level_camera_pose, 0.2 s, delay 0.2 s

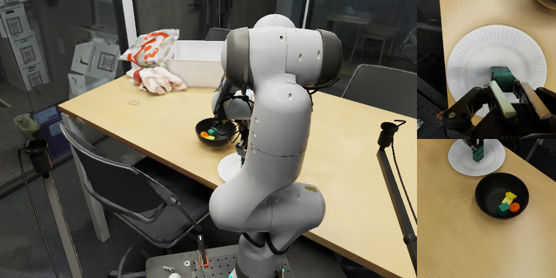R 136 773 987, 0 100 0, 56 0 83, 34. Camera 842, 0 57 82, 100 1 0
R534693497500600500556500583034

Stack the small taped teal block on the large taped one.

R534694496500600499556500583000
